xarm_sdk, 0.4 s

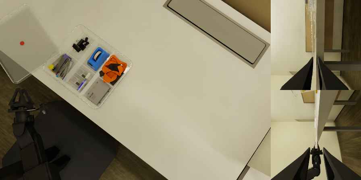R 208 225 4, 70 72 0, 0 -1 -100, 35. L 265 456 2, 93 -36 0, 0 0 -100, 13. Camera 432 -232 832, 10 7 -99, 60 -80 0
right.set_servo_cartesian([208.3, 225.0, 4.4, -90.3, -0.2, -44.1])
right.set_gripper_position(295)
left.set_servo_cartesian([265.1, 455.9, 1.6, -90.2, 0.1, -110.9])
left.set_gripper_position(106)

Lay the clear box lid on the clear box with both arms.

right.set_servo_cartesian([208.2, 225.0, 4.4, -90.3, -0.2, -44.1])
right.set_gripper_position(299)
left.set_servo_cartesian([265.0, 455.1, 2.1, -90.0, 0.3, -111.4])
left.set_gripper_position(0)
